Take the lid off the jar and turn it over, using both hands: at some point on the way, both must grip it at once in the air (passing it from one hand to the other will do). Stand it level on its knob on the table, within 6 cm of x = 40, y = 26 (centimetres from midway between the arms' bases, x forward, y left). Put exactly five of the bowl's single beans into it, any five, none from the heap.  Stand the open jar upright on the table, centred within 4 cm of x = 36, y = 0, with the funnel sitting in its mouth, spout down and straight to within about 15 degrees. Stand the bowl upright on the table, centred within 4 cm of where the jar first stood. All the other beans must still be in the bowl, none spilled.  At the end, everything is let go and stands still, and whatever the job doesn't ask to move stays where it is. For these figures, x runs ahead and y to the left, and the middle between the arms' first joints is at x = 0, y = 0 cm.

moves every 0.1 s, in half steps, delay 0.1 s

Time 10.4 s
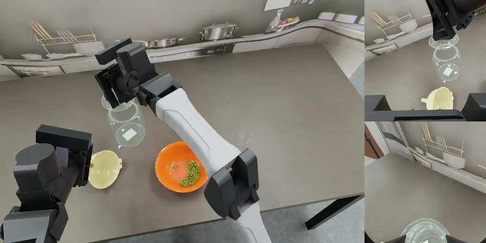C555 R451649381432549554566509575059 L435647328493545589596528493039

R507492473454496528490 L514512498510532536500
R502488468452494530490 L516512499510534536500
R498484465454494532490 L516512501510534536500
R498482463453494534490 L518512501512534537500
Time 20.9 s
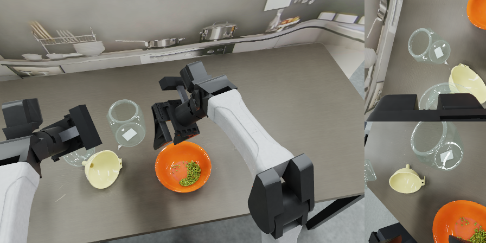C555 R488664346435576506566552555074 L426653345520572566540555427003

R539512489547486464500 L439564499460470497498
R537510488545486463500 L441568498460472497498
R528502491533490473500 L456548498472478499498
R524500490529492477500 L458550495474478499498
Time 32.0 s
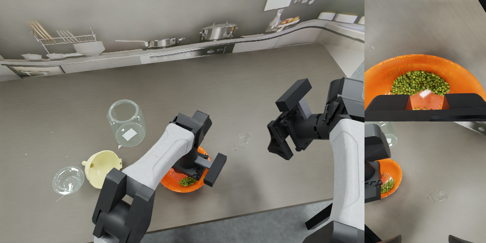C555 R563655345452574548570499571074 L496701344506600495450499413011

L497500504506502503500
L499496504506504503500
L501498506506504503500
L500500502506502503500
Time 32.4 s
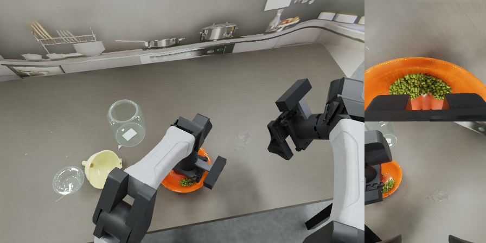C555 R563655345452574548570499571074 L496704345505600496450499414011

hold
hold
L498498502
L498498502
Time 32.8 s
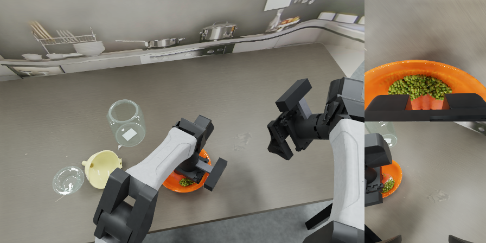C555 R563655345452574548570499571074 L496704345503600498449499414011

hold
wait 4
L500498502500500498489
L500498502500500498489
L496498497
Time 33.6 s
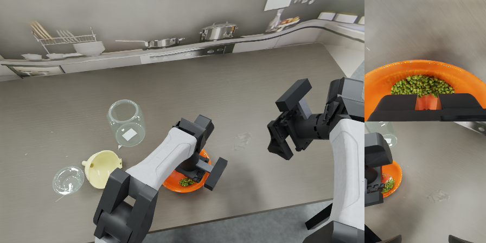C555 R563655345452574548570499571074 L496704345503600499448501414002

L496498497
L497498495
L497498495
L499498496
L499498496
hold
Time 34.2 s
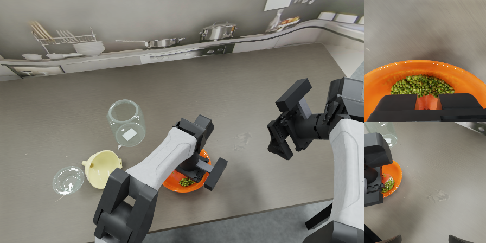C555 R563655345452574548570499571074 L496704345503600499448501415002

hold
L505480507505498497498
L509464518509498494498
L514436525512498492498
L517408529516498491498
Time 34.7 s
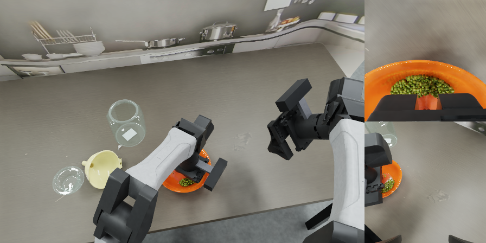C555 R563655345452574548570499571074 L496703345503600498448500415002

L515378531521498487498
L504362523521496487498
L475360504516490489498
L456360498518484489498
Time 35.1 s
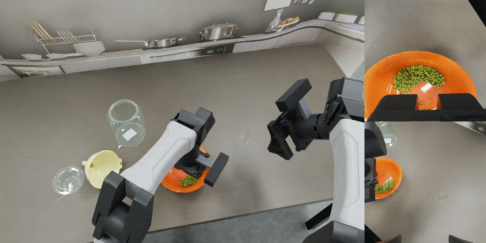C555 R563655345452574548570499571074 L495693344502600497448498415002

L435380499516476489498
L425404501514470488498
L430432496510472490498
L426448493506470491498
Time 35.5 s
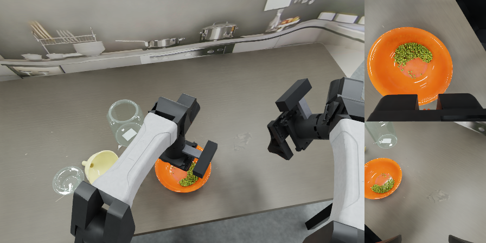C555 R563655345452574548570499571074 L485679342505600501457503410002

L426450495506468491498
L429446498508468489498
L425444499510468490498
L423446497512466490498
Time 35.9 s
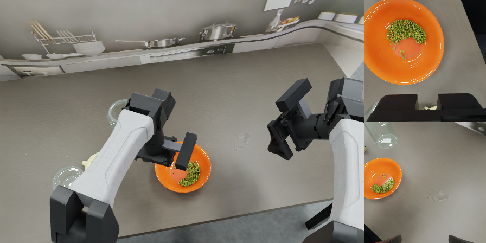C555 R563655345452574548570499571074 L472676340507600500471502404002

L428450495512468490498
L424454495510468490498
L421456496510466490498
L425458497512468492498
